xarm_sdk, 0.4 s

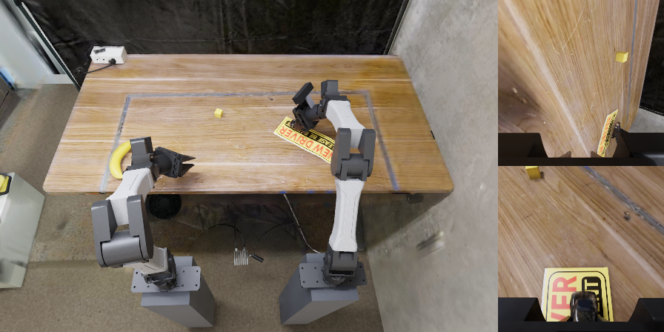R 552 -209 42, 43 56 -71, 80 -60 1, 29. L 351 185 111, 65 -40 -64, 61 -22 76, 23. Camera -195 25 965, 52 -3 -85, -3 -100 2
right.set_servo_cartesian([552.0, -209.0, 42.4, 179.1, -44.9, 53.6])
right.set_gripper_position(338)
left.set_servo_cartesian([351.0, 184.6, 111.1, 130.2, 6.0, 63.6])
left.set_gripper_position(263)

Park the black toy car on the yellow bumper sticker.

right.set_servo_cartesian([555.0, -210.8, 29.1, 179.0, -45.2, 54.1])
right.set_gripper_position(0)
left.set_servo_cartesian([351.0, 184.5, 111.1, 130.1, 6.1, 63.5])
left.set_gripper_position(275)
